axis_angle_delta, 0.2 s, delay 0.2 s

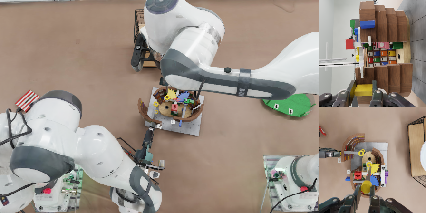R 309 14 360, 4 -5 -100, 98 -19 5, 18. L 191 85 130, 96 -28 0, 1 3 -100, 28. Camera -41 28 1065, 32 2 -95, -1 -100 -3

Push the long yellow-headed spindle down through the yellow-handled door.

right position: -0.5 -0.4 -0.2; rotation: 0.85 0.49 -0.20 1.9; gripper: 0.0
left position: -0.6 -0.8 0.2; rotation: -0.46 -0.45 -0.77 3.4; gripper: 0.0
